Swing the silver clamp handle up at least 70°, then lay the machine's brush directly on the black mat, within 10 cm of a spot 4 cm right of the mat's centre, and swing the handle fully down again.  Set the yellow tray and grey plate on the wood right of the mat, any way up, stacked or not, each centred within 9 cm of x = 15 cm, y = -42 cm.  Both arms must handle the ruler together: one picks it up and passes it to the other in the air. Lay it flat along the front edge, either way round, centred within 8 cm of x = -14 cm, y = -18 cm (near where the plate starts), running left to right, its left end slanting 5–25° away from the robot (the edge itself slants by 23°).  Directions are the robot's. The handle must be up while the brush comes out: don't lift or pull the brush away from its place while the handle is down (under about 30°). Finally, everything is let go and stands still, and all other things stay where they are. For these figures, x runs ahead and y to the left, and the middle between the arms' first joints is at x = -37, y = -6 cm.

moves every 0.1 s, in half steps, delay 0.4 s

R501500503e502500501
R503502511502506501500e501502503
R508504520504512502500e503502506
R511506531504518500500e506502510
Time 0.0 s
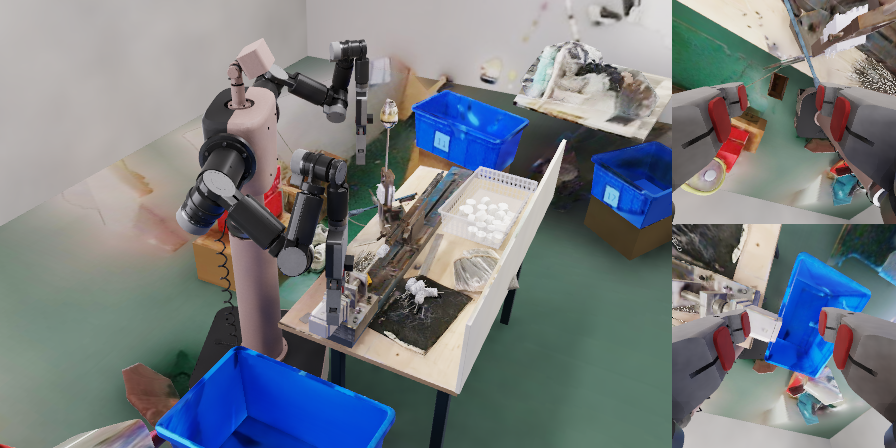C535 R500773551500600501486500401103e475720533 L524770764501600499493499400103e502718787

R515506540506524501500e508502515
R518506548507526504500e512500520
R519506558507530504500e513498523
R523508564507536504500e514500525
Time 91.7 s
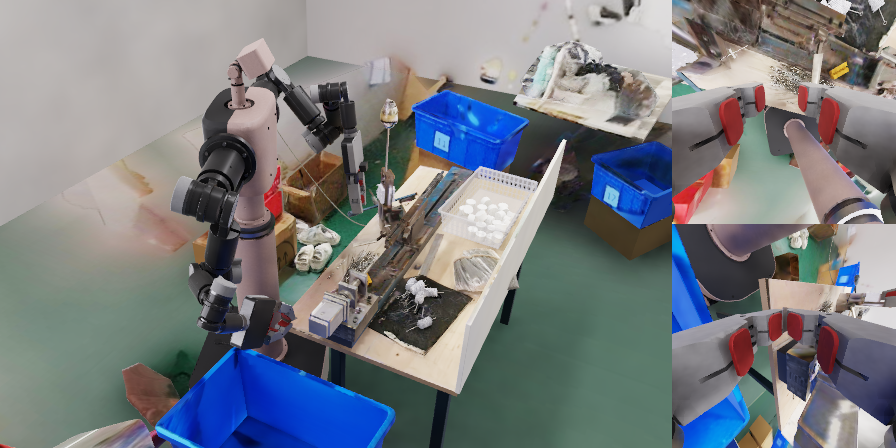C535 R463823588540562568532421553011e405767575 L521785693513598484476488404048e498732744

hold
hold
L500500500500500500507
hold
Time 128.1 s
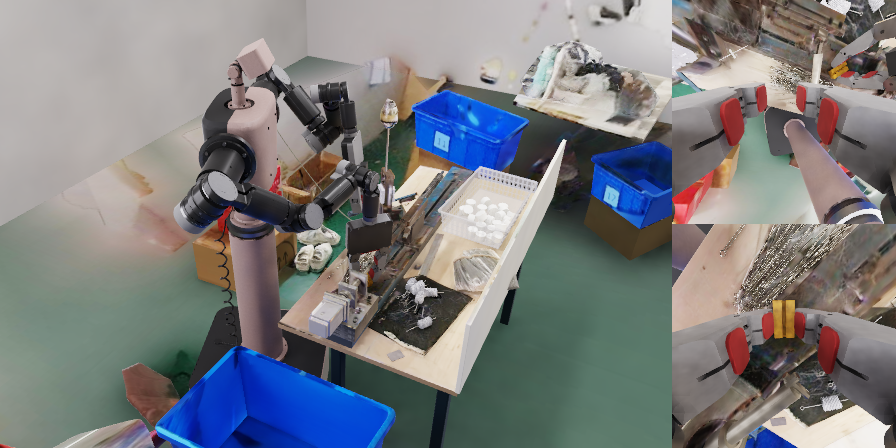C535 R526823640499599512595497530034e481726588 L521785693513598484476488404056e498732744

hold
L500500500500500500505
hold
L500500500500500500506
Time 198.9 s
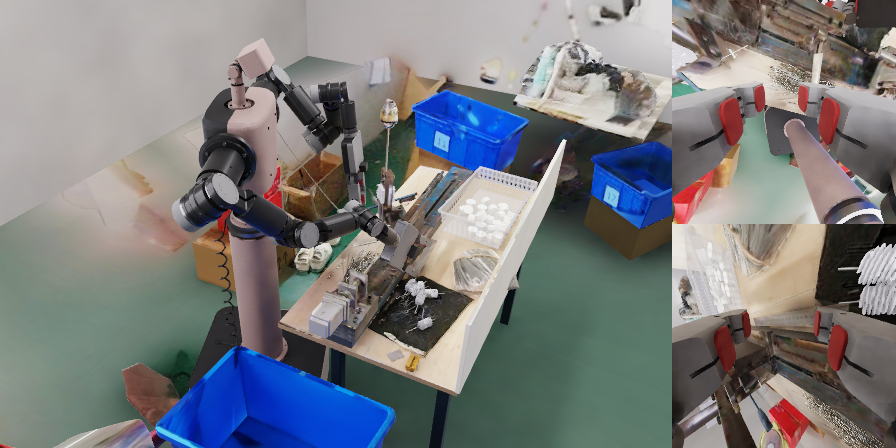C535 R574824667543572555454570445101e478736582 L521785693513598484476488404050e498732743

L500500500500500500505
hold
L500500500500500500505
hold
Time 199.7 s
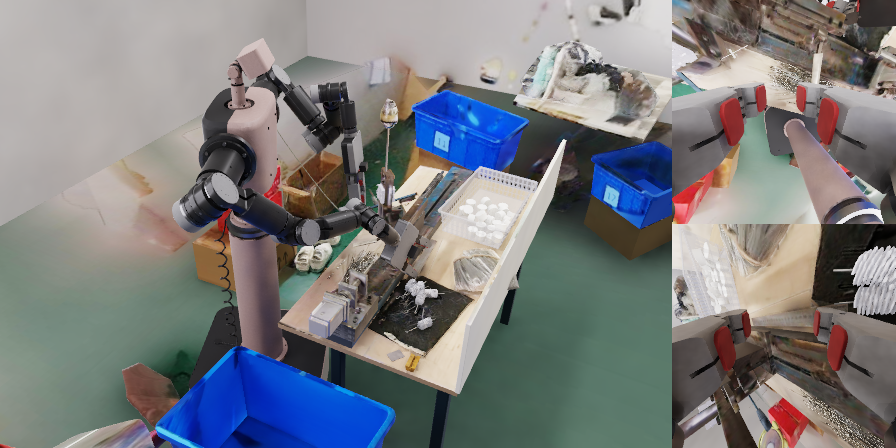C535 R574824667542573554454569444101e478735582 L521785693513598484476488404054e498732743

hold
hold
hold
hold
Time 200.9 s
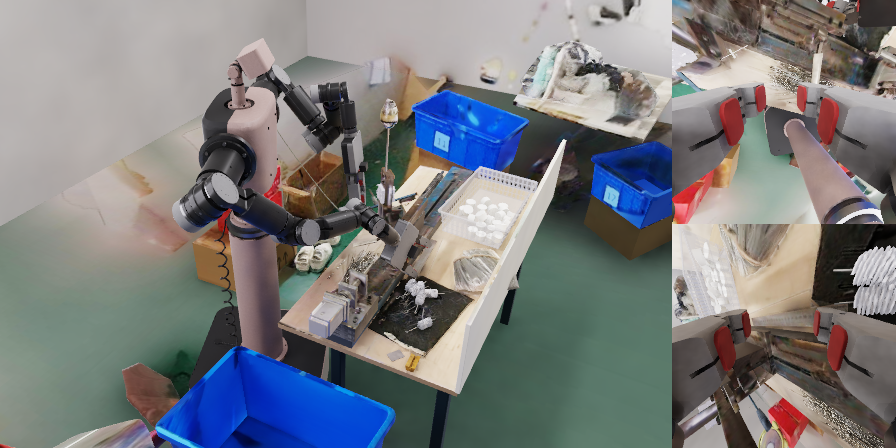C535 R574824667542573554454569444101e478735582 L521785693513598484476488404053e498732743

hold
hold
hold
hold
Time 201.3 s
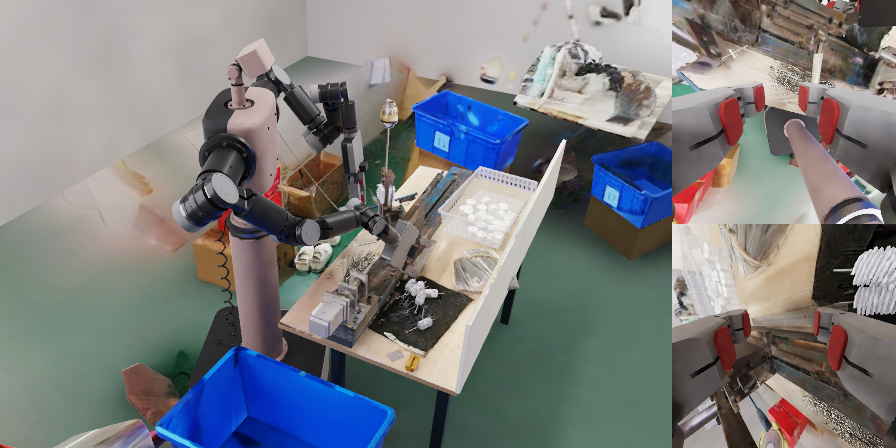C535 R574824667542573554454569444101e478735582 L521785693513598484476488404051e498732743

L500500500500500500506
hold
hold
hold
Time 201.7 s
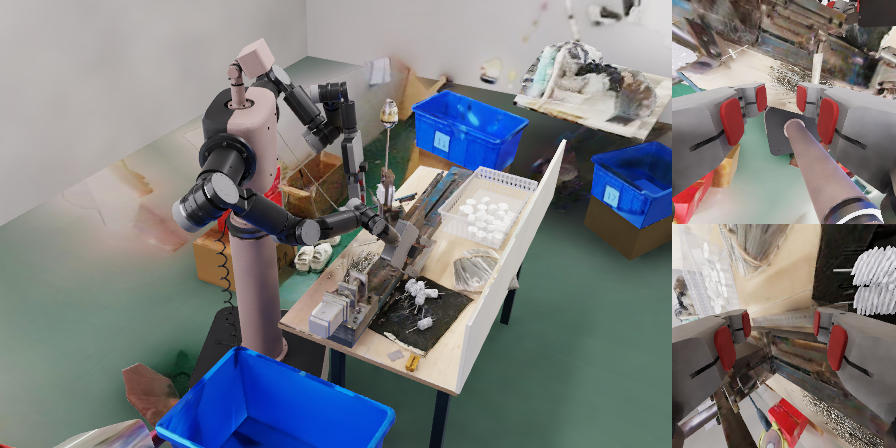C535 R574824667542573554454569444101e478735582 L521785693513598484476488404056e498732743

hold
hold
hold
L500500500500500500506
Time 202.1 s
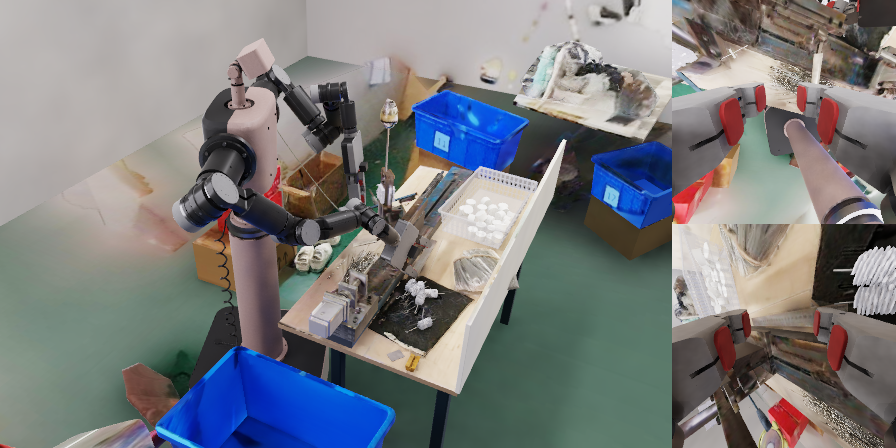C535 R574824667542573554454569444101e478735582 L521785693513598484476488404053e498732743

hold
hold
hold
hold
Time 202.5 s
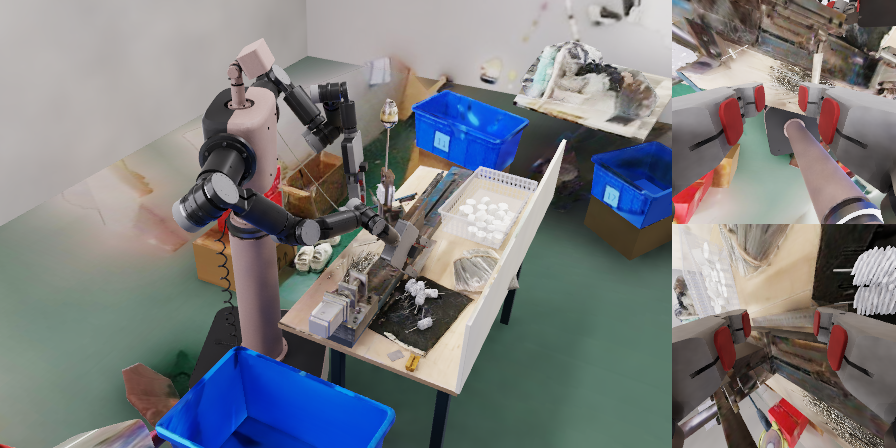C535 R574824667542573554454569444101e478735582 L521785693513598484476488404051e498732743

L500500500500500500506
hold
L500500500500500500505
hold
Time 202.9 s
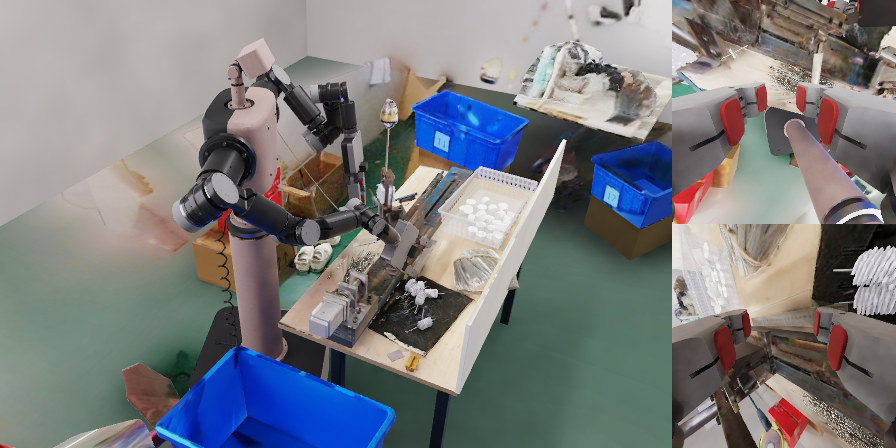C535 R574824667542573554454569444101e478735582 L521785693513598484476488404056e498732743

hold
hold
hold
L500500500500500500506
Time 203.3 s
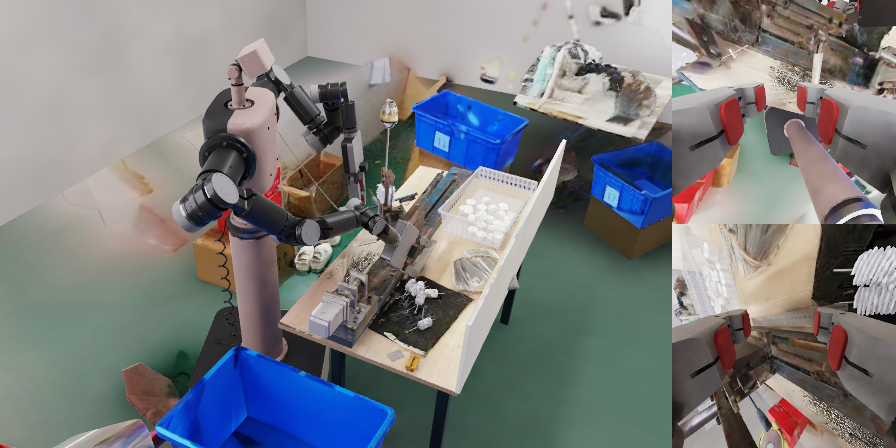C535 R574824667542573554454569444101e478735582 L521785693513598484476488404054e498732743

hold
hold
hold
hold
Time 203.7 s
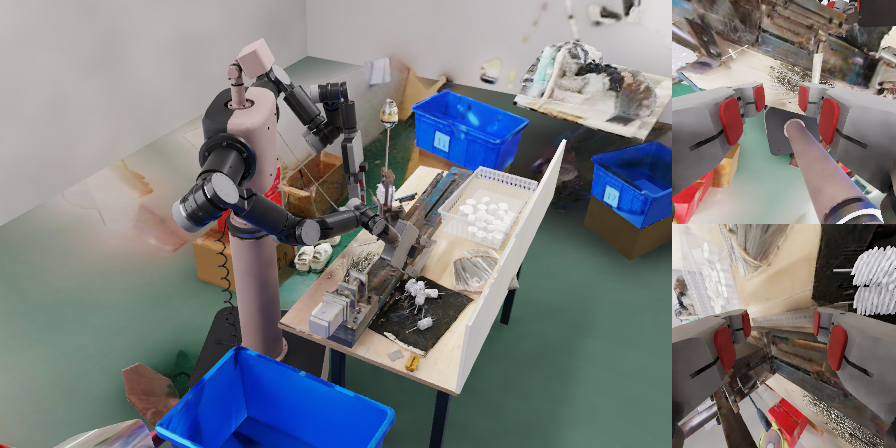C535 R574824667542573554454569444101e478735582 L521785693513598484476488404050e498732743

hold
R501488503
R503474506 L500500500500500500505
R509478514506502497500
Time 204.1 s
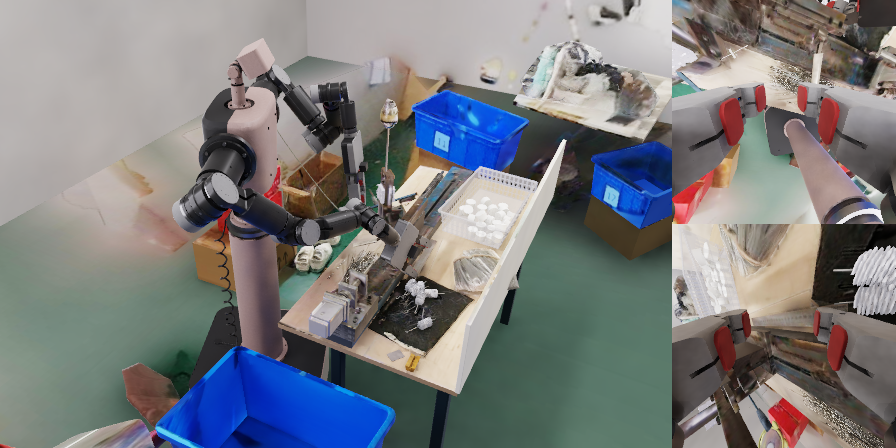C535 R574824667542573554454569444101e478735582 L521785693513598484476488404055e498732743

R513486523512502490500
R511496522512502490500
R509496521512504490500
R511492522512504490500 L500500500500500500507
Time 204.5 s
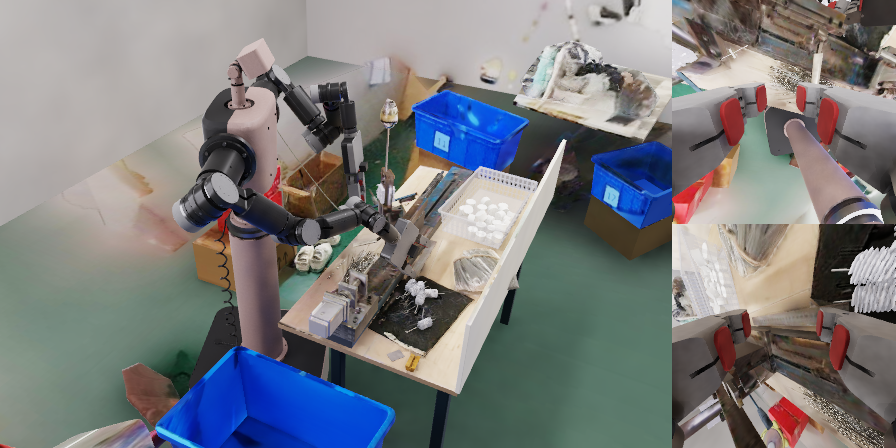C535 R574820668543572555454570445106e478736582 L521785693513598484476488404055e498732743

R509496521512502490500
R508504515507502495500
R504512509
R500512504
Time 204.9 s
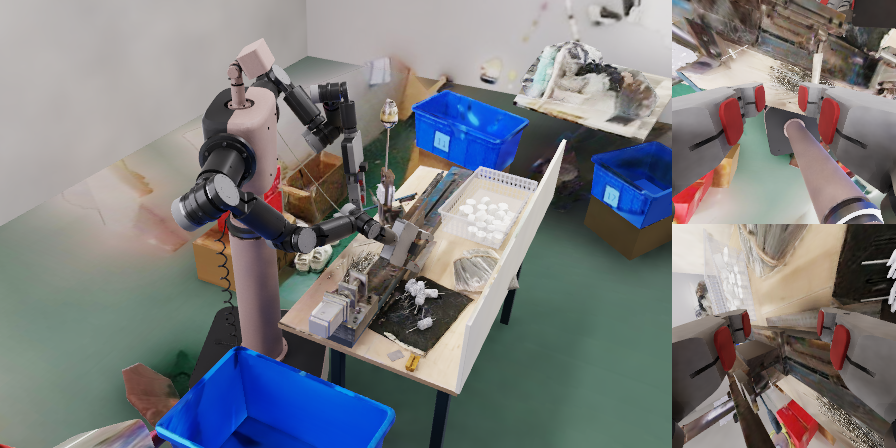C535 R577819672549563560458578453106e475740581 L521785693513598484476488404050e498732743

R497508496
R495508493
R495508493 L500500500500500500505
R494508490496498503500
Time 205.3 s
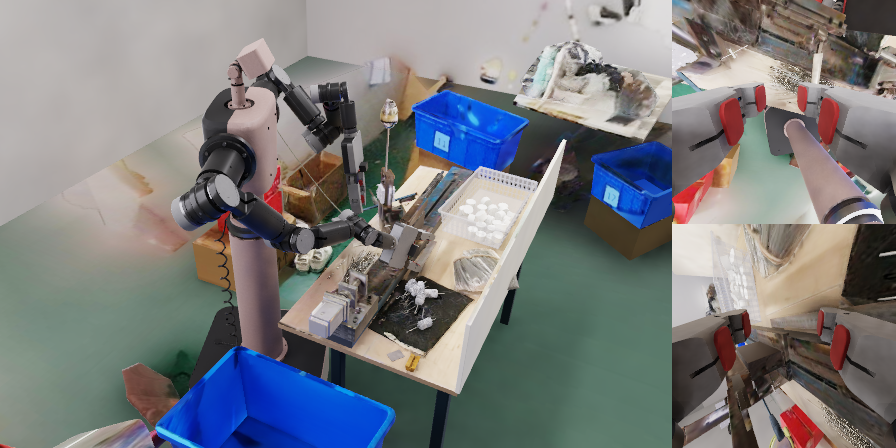C535 R578821674552560561460580455106e474741582 L521785693513598484476488404055e498732743

R493504487494498506500
R493502487494500506500
R494502490495500504500
R494504490496498503500 L500500500500500500507
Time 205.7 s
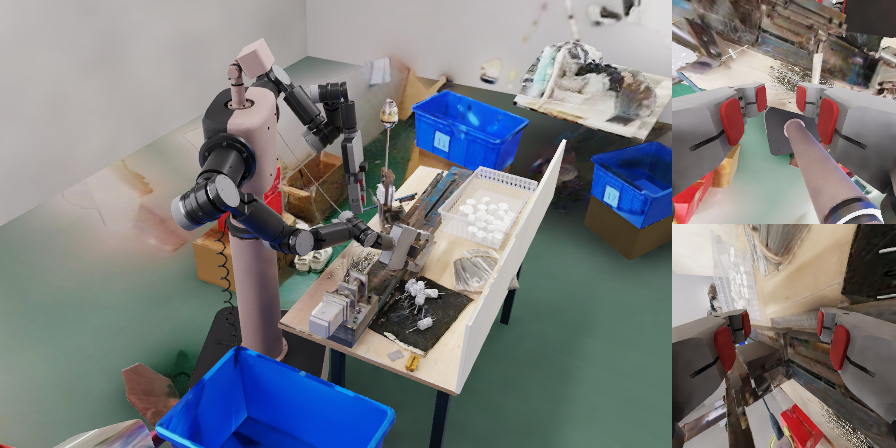C535 R577822673551560561460580455103e474742581 L521785693513598484476488404054e498732743

R496502491496498503500
R496502491494500503500 L500500500500500500505
R498502492495500504500
R497502494496498503500
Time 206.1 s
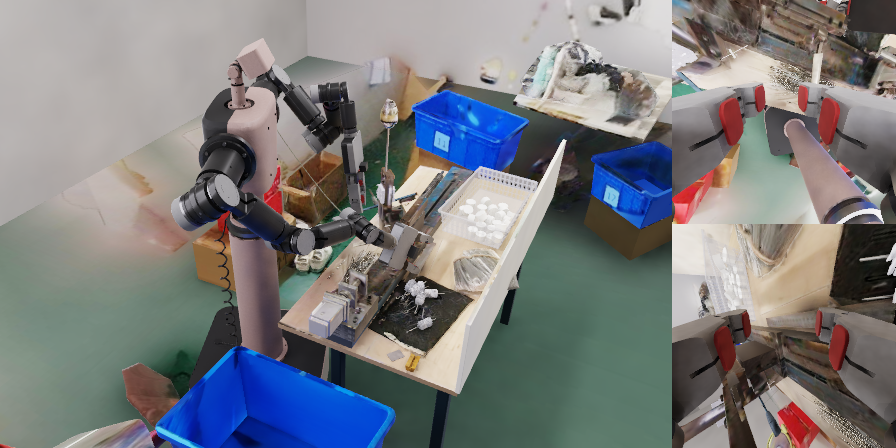C535 R576822671549564559457577452104e475741581 L521785693513598484476488404049e498732743

R497500494
R497502496497500501500
R497502496498500504500 L500500500500500500506
R497502496
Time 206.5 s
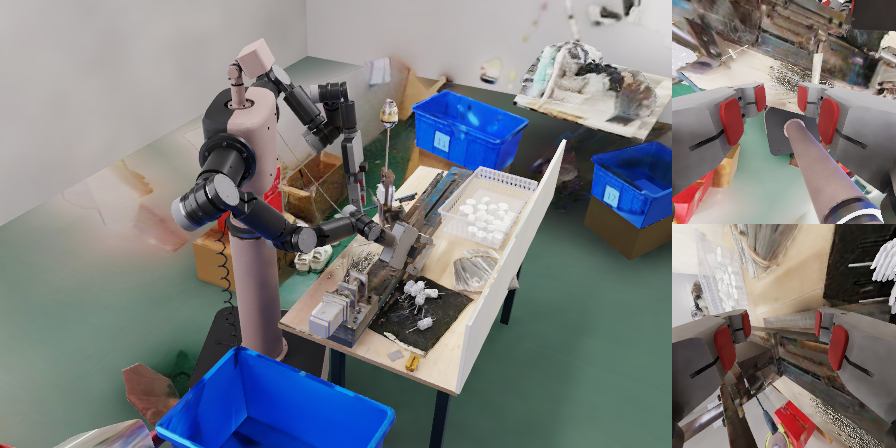C535 R575822669547567557456574449103e476739581 L521785693513598484476488404055e498732743

R498500495496500503500
R496502495
R497500496
R497502496499498502500 L500500500500500500505
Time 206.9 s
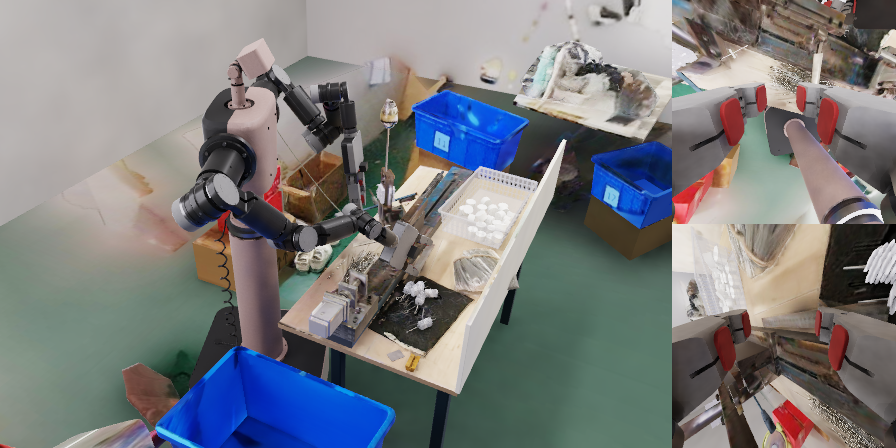C535 R575823668545569557456573448103e476738580 L521785693513598484476488404055e498732743

R497502496496498503500e505488507
R498502495 L500500500500500500507
R497502496498500504500
R497502496
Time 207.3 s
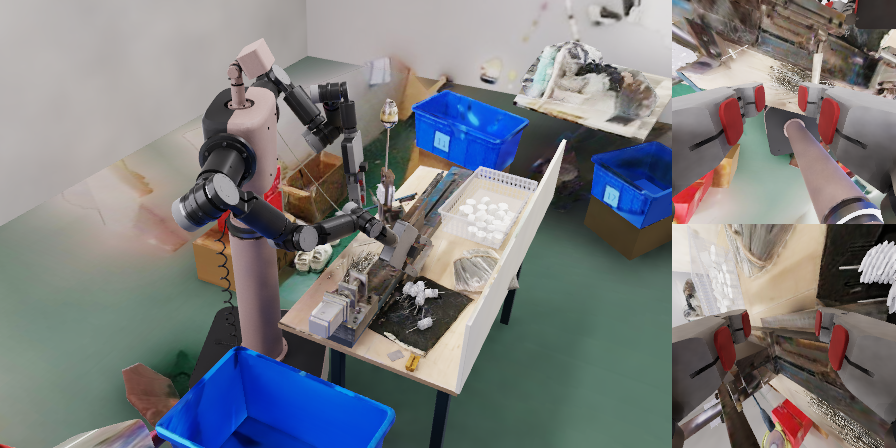C535 R574823667544570556455571446103e477738581 L521785693513598484476488404048e498732743

R498500495
R497502496
L500500500500500500505
hold
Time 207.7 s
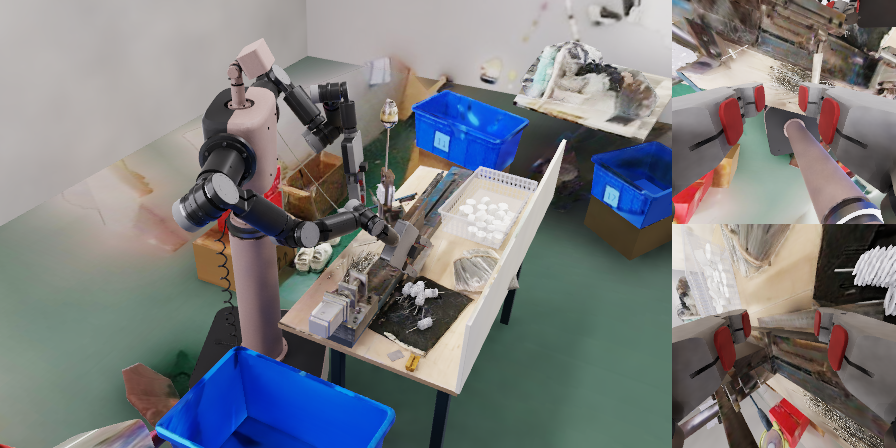C535 R574823667543572555454569444103e478736581 L521785693513598484476488404053e498732743

L502500501500500500505
hold
hold
hold
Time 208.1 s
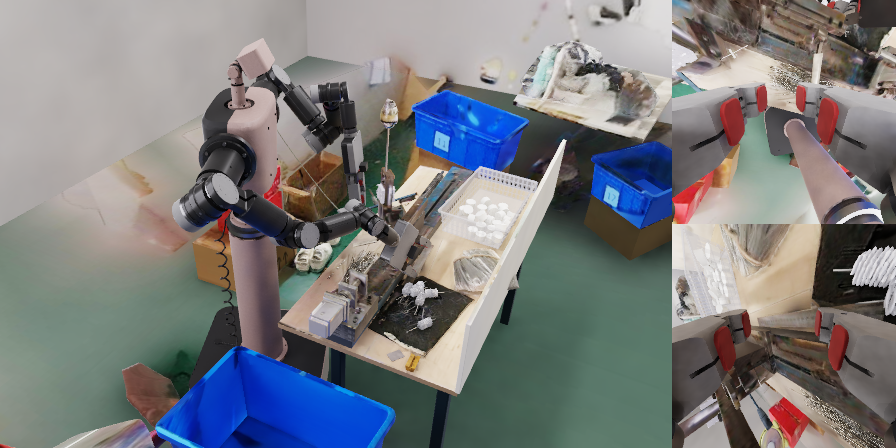C535 R573823666543572555454569445103e478736581 L521785693513598484476488404056e498732743

hold
L500500500500500500507
hold
hold
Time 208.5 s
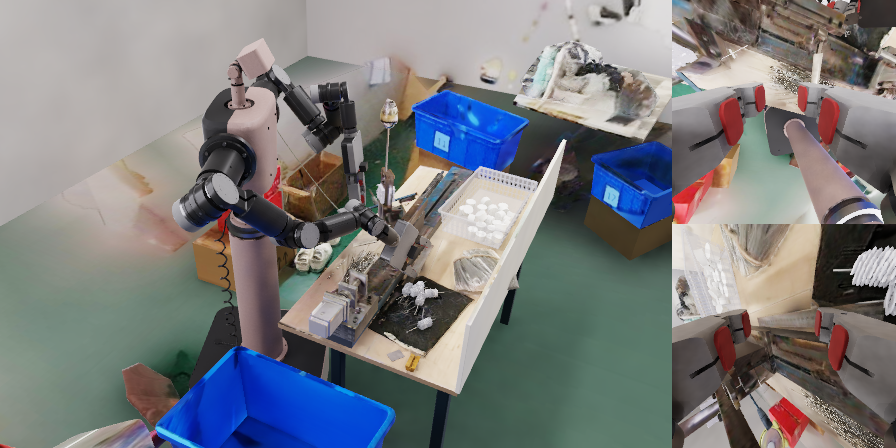C535 R573823666543572555454569445103e478736581 L521785693513598484476488404049e498732743

hold
hold
L500500500500500500506
hold
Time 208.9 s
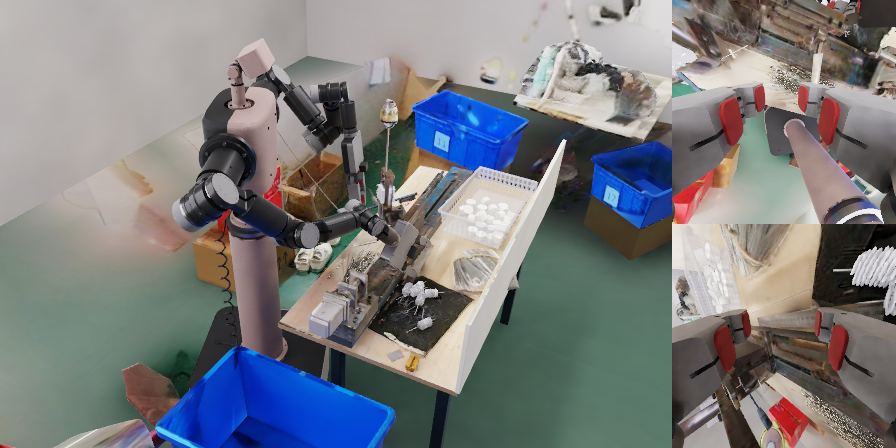C535 R573823666543572555454569445103e478736581 L521785693513598484476488404053e498732743

hold
hold
hold
hold
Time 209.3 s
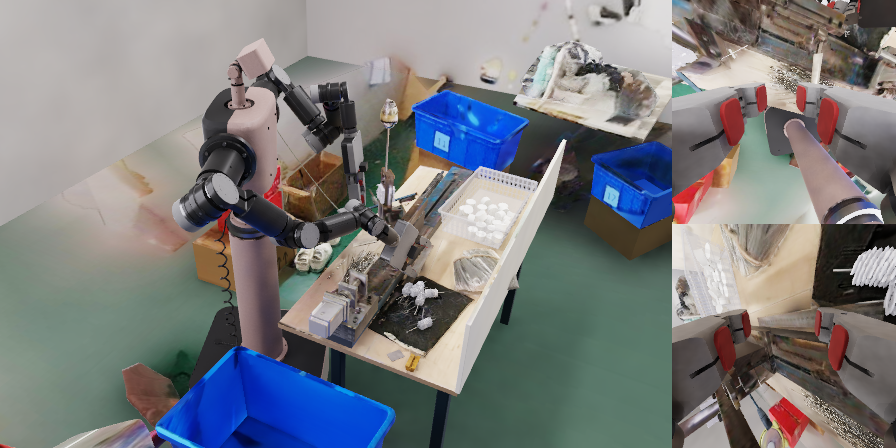C535 R573823666543572555454569445103e478736581 L521785693513598484476488404056e498732743

hold
L500500500500500500506
hold
hold
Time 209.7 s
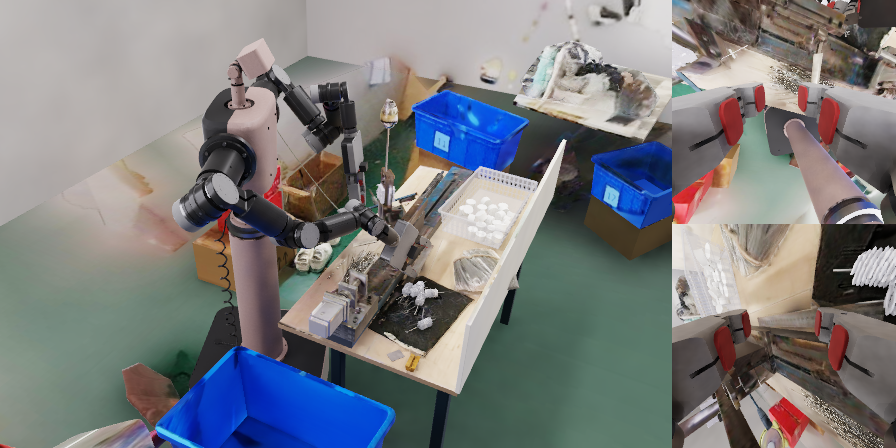C535 R573823666543572555454569445103e478736581 L521785693513598484476488404049e498732743

hold
hold
L500500500500500500506
hold
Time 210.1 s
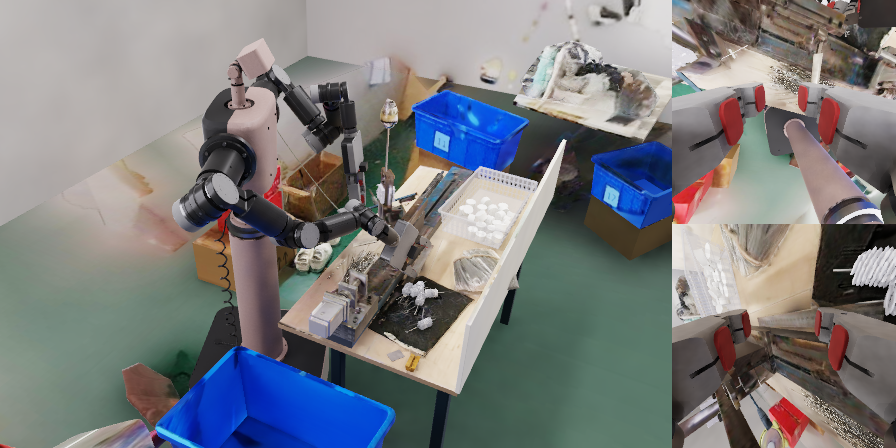C535 R573823666543572555454569445103e478736581 L521785693513598484476488404054e498732743

hold
hold
hold
hold
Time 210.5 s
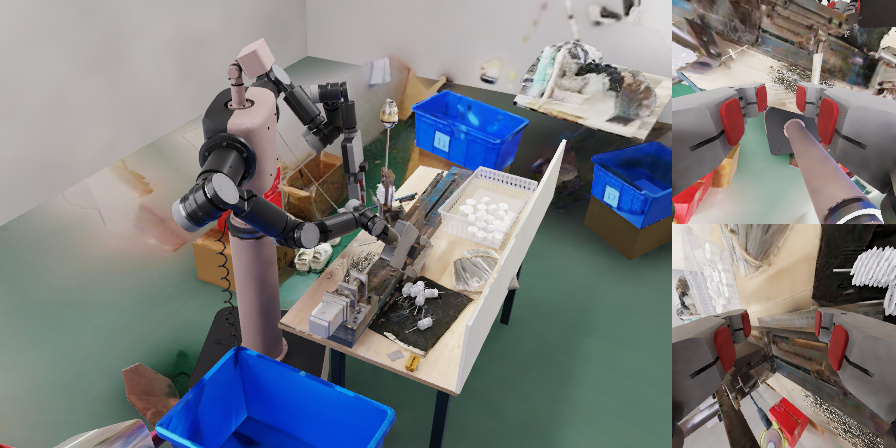C535 R573823666543572555454569445103e478736581 L521785693513598484476488404056e498732743

hold
L499500502500500500505
hold
hold
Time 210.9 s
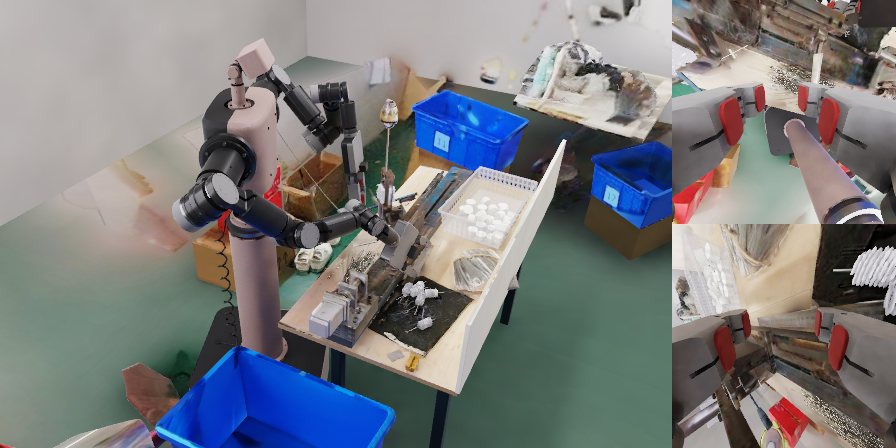C535 R573823666543572555454569445103e478736581 L521785693513598484476488404050e498732743

hold
hold
L500500500500500500507
hold
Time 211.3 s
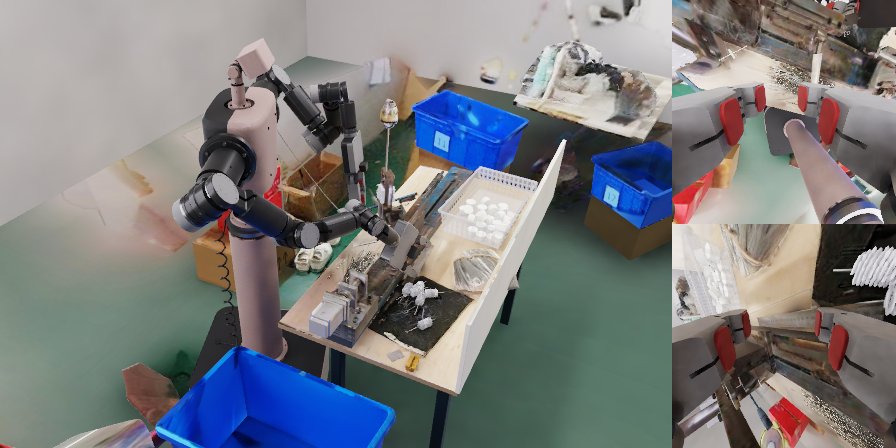C535 R573823666543572555454569445103e478736581 L521785693513598484475488404054e498732743

hold
hold
hold
L500500500500500500505
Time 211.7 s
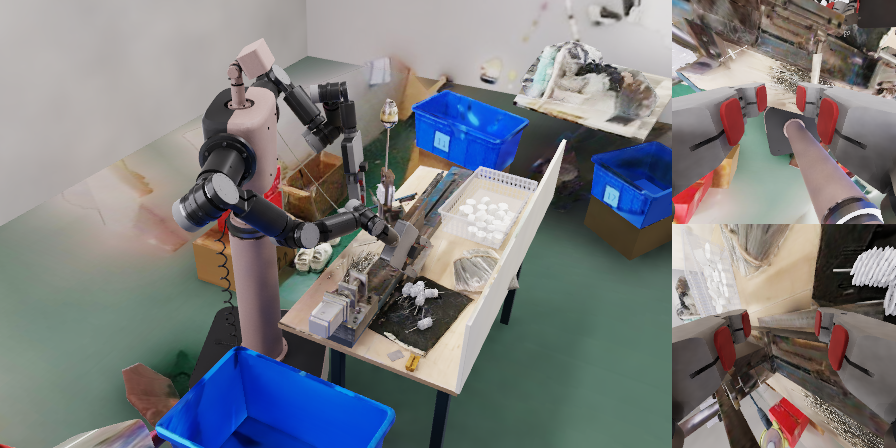C535 R573823666543572555454569445103e478736581 L521785693513598484475488404056e498732743

hold
L500500500500500500506
hold
hold
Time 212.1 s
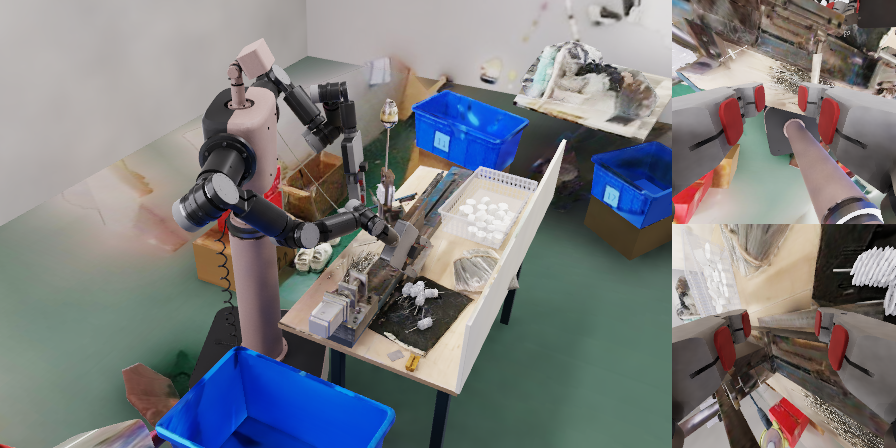C535 R573823666543572555454569445103e478736581 L521785693513598484475488404049e498732743

hold
hold
L500500500500500500507
hold
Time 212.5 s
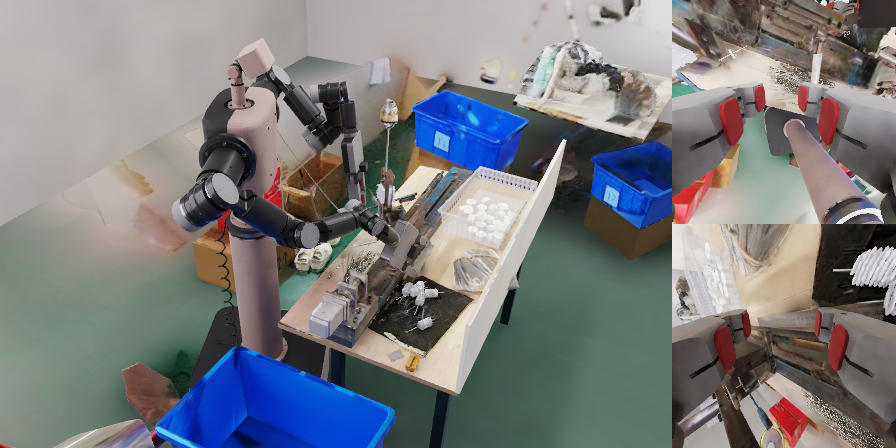C535 R573823666543572555454569445103e478736581 L521785693513598484475488404054e498732743

hold
hold
hold
hold
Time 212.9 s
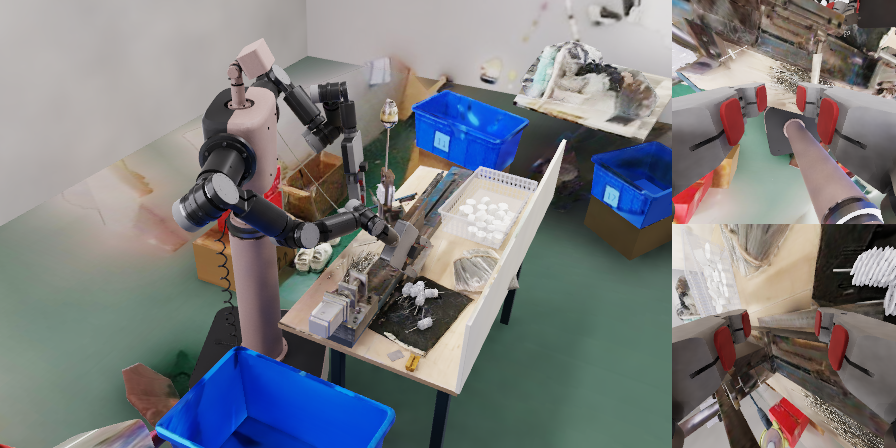C535 R573823666543572555454569445103e478736581 L521785693513598484475488404056e498732743

hold
L500500500500500500506
hold
hold
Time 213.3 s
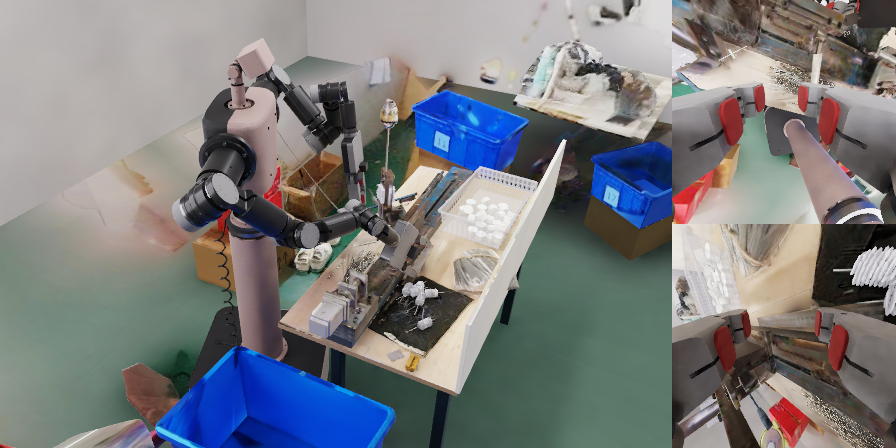C535 R573823666543572555454569445103e478736581 L521785693513598484475488404049e498732743

hold
hold
R502494501497500501500 L500500500500500500506
R503486506
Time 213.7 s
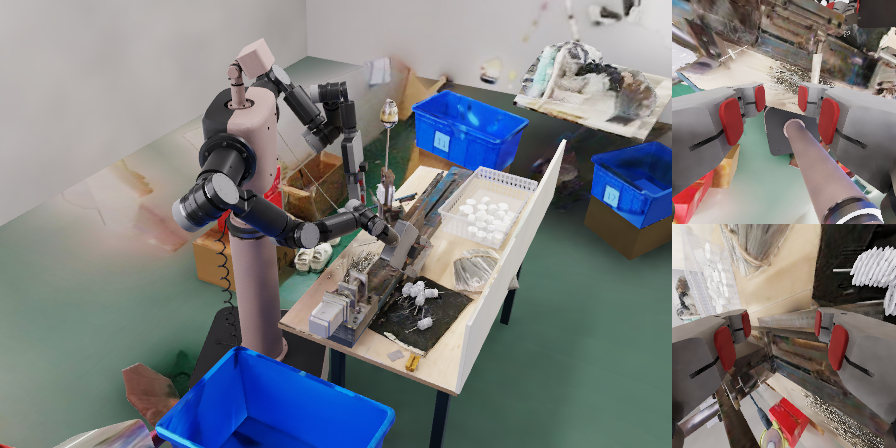C535 R573823666543572555454569445103e478736581 L521785693513598484475488404054e498732743

R503484506
R510492498
R514498494
R514498491 L500500500500500500506
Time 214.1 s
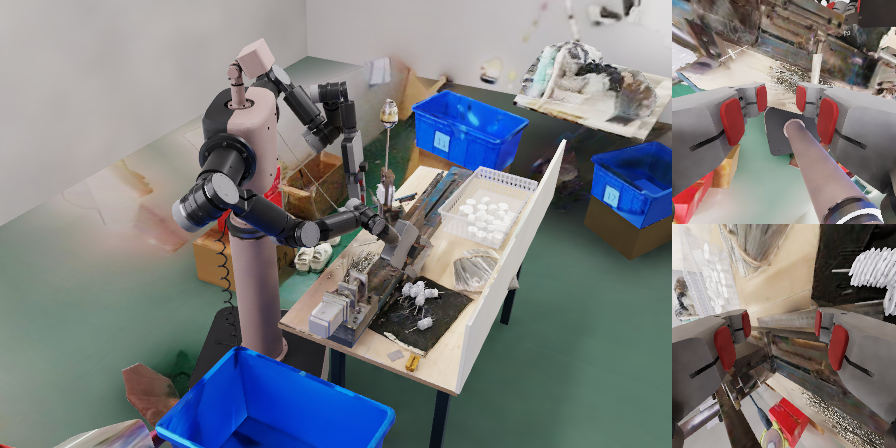C535 R573823666542573554453568444105e478735582 L521785693513598484475488404055e498732743

R513498493
R512500495e510458523
R508498498e509468518
R505502496e500486513
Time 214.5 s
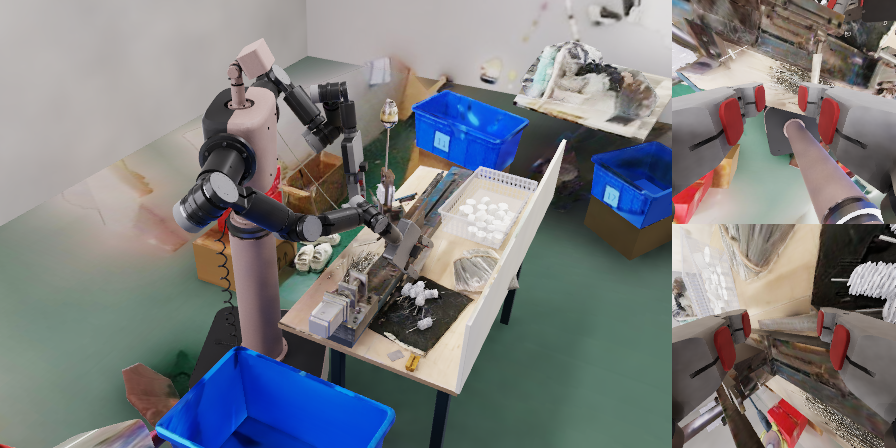C535 R576822664542574553453568443106e480730584 L521785693513598484475488404050e498732743

R500506500e494504511
R497504505
R498506504 L500500500500500500506
R499508502
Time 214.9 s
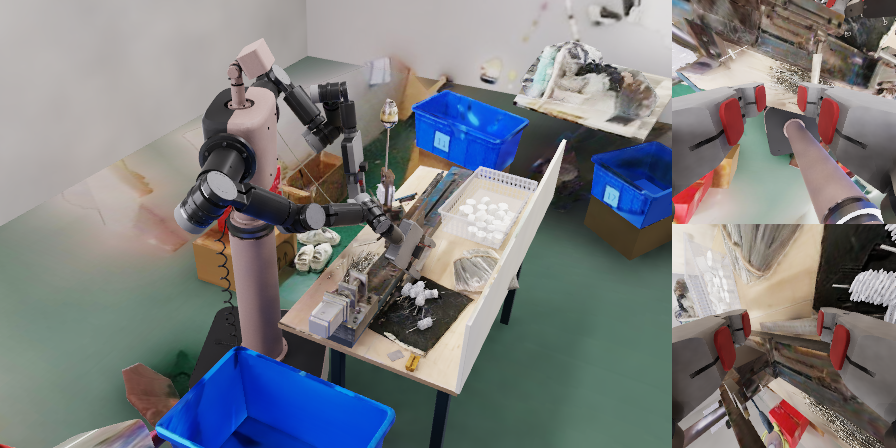C535 R577822663543573553453568444106e482725586 L521785693513598484475488404055e498732743

R497506501
R496504503
R495502504
R495502504 L500500500500500500506
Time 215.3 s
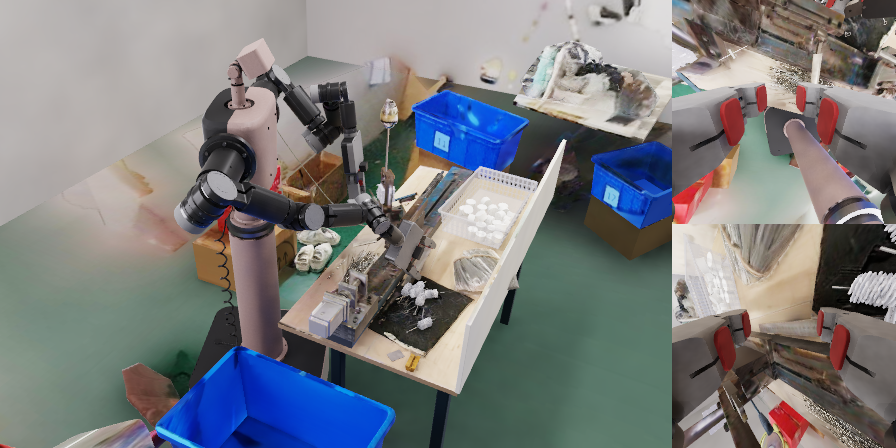C535 R577823664543573553453569444105e481725587 L521785693513598484475488404055e498732743

R494502503
R494502503 L500500500500500500505
R495500502
R496500500
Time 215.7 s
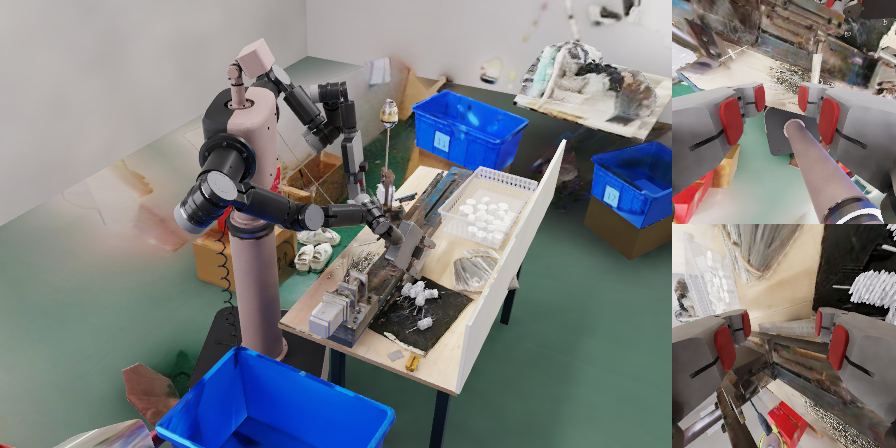C535 R577823664543573553454569444104e481726588 L521785693513598484475488404049e498732743

R495500502 L500500500500500500505
R495500502
R495500502 L500500500500500500505
R494500503
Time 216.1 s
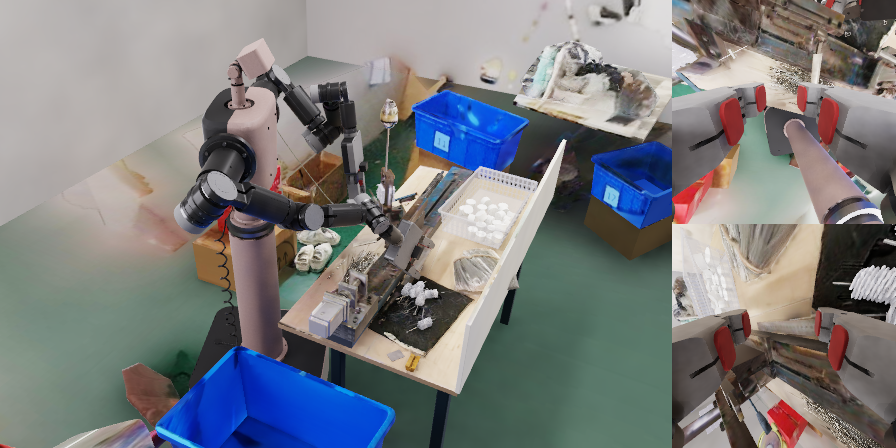C535 R576823665542573553454568443103e481726588 L521785693513598484475488404055e498732743

R494500503e490548468
R494500503e488548467
R493504501e496518486
L500500500500500500507
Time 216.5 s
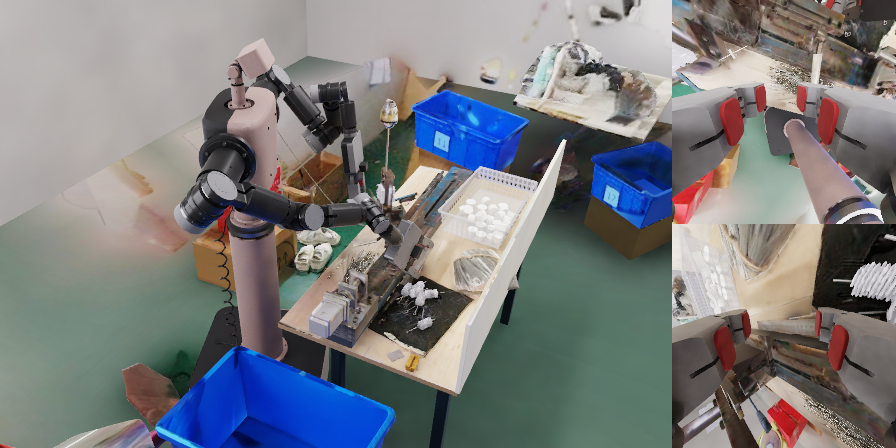C535 R575823666541573554454568443104e480727587 L521785693513598484475488404054e498732743

hold
hold
hold
hold
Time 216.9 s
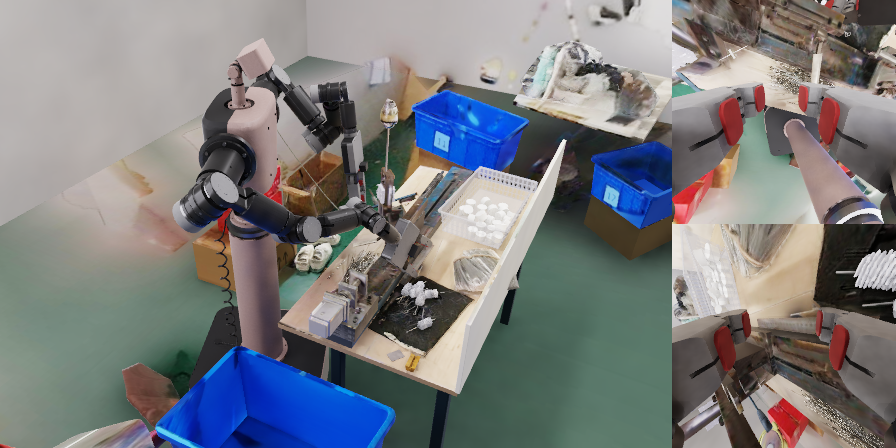C535 R574823667543573554454569444104e479733583 L521785693513598484475488404051e498732743

L500500500500500500505
hold
L500500500500500500505
hold
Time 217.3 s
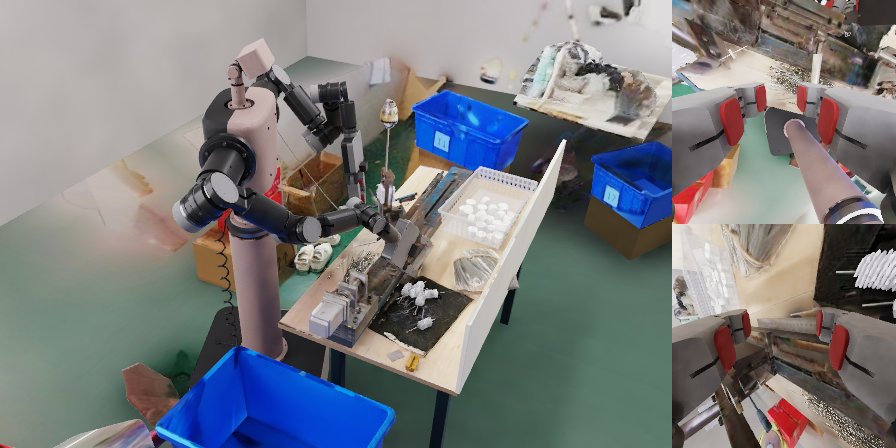C535 R574823667543573554454568444104e479733583 L521785693513598484475488404056e498732743

hold
hold
hold
L500500500500500500507
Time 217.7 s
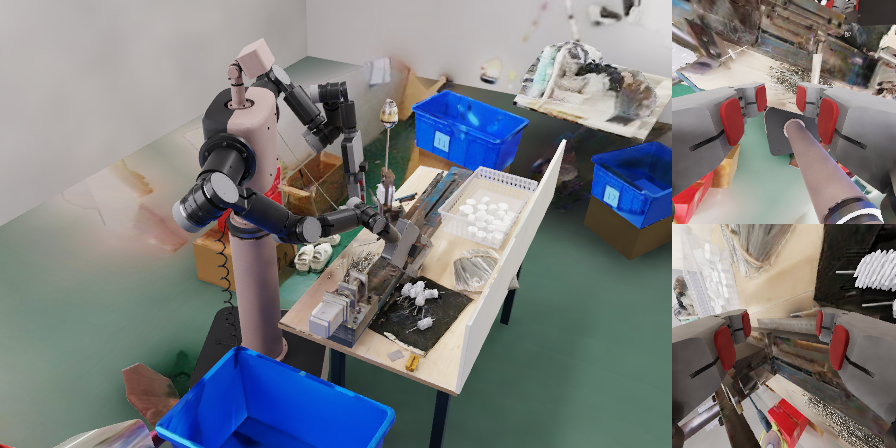C535 R574823667543573554454568444104e479733583 L521785693513598484475488404054e498732743

hold
hold
hold
hold
